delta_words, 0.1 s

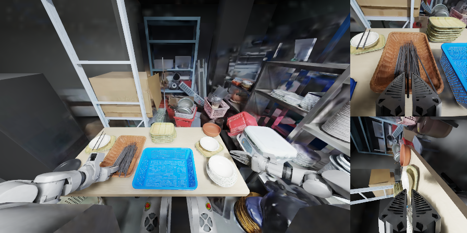R 399 589 430, -63 35 69, 23 94 -27, 14. L -375 605 338, 2 78 62, 100 0 -2, 20. Base. Camera 683, 0 55 84, 100 0 0

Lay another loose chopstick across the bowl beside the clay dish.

R right 0 tipaway 0 open 2 L right 1 down 13 away 13 tipaway 0 close 4 B500500500
